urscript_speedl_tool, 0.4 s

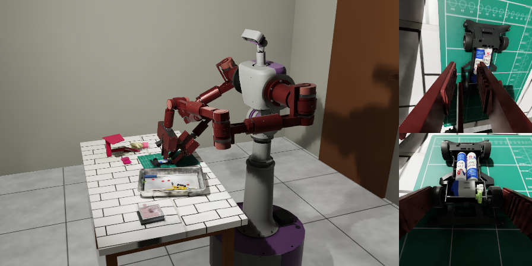R -146 824 1853, -68 69 -25, -34 0 94, 75. L -182 777 1794, -15 97 18, -41 -23 88, 22. Camera 847, 0 34 94, 100 0 0

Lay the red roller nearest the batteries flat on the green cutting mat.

speedl(in_tool([0.000, 0.000, 0.000, 0.00, 0.00, 0.00]), a=5) # right
rq_move(66) # right
speedl(in_tool([-0.024, -0.306, -0.067, 0.33, -0.04, -0.81]), a=5) # left
rq_move(192) # left
